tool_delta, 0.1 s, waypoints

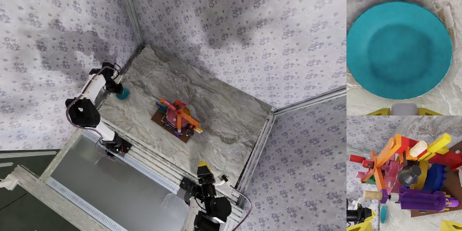R 146 669 -85, -8 35 93, 39 87 -30, 43. L -380 868 369, 1 100 1, 99 -1 -16, 15. Camera 942, 0 97 23, 100 0 0

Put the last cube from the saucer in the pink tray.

R501500500500500500501 L475552474499504509494
